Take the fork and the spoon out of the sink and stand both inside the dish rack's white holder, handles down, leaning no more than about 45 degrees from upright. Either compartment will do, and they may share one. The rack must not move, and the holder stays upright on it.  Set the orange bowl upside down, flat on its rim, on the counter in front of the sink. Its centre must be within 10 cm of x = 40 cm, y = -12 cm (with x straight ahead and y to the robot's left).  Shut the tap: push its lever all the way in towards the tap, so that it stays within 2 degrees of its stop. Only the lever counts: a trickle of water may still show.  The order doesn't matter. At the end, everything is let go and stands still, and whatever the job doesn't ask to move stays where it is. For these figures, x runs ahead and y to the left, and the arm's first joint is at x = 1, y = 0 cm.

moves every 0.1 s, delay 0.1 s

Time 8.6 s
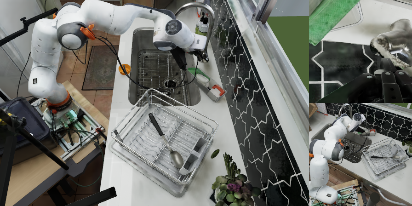C555 R565690462552578535462484591000e417617426

R497499510
R497499510
R497499510
R497499510
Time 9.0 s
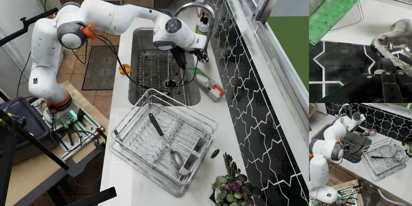C555 R565690462552578534463485592000e417617426

R497499510
R497495498
R498491486
R487488477
R477487467
R449491468501499502514
R426496473
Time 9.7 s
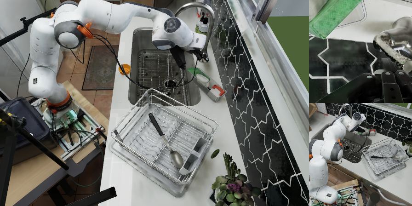C555 R562687457553578533464485592002e412613425

R409503482500499504505
R401507486498500505495
R403519487495502510500
R408529487492505515500
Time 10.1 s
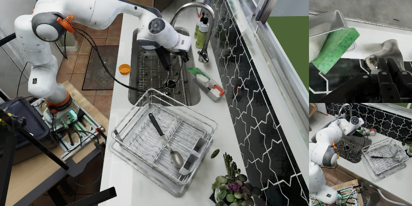C555 R538688456548581534464483592007e398604422

R417544488488509524506
R424555490486511531506
R433563491485513535507
R442567491484514537500
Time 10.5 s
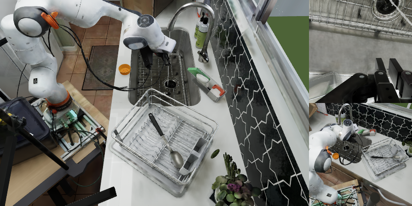C555 R514703456525595519476487596014e390601422

R454571492485514534500
R465574494486512530500
R479575497489510524500
R488574498491508519500
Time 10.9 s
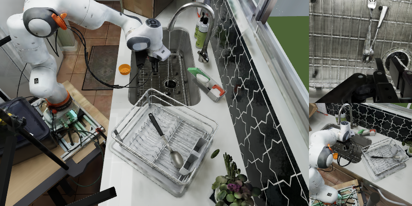C555 R497724457496600504491496599016e397604425

R496575499494505513500
R500574500496503509500
R505574501498502505500
R508574502
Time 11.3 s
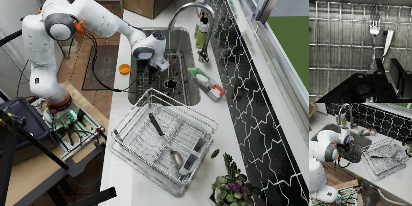C555 R492746459484599500494499600016e409612429

R510563501
R510551500
R512531498
R513516497
